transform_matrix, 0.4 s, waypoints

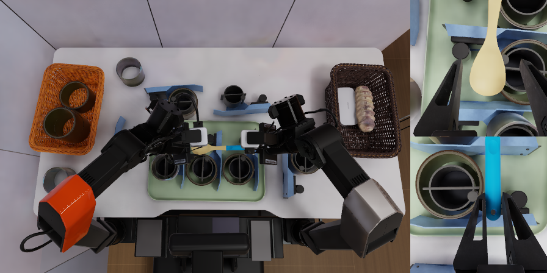R 257 -111 141, 2 56 -83, 100 -2 1, 13. L 259 23 146, 4 -65 -76, -100 -7 0, 51. Camera 145 4 847, 20 1 -98, 1 -100 -1
right matrix: 0.014 1.000 0.016 0.257 0.831 -0.020 0.556 -0.111 0.557 0.006 -0.831 0.141; gripper: 0.013
left matrix: 0.058 -0.997 0.044 0.259 -0.759 -0.073 -0.646 0.023 0.648 0.004 -0.762 0.146; gripper: 0.051

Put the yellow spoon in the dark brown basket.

right matrix: 0.217 0.959 0.184 0.267 0.784 -0.283 0.552 -0.171 0.581 0.025 -0.813 0.151; gripper: 0.000
left matrix: 0.206 -0.948 0.240 0.269 -0.705 -0.315 -0.636 0.093 0.679 -0.038 -0.733 0.156; gripper: 0.047
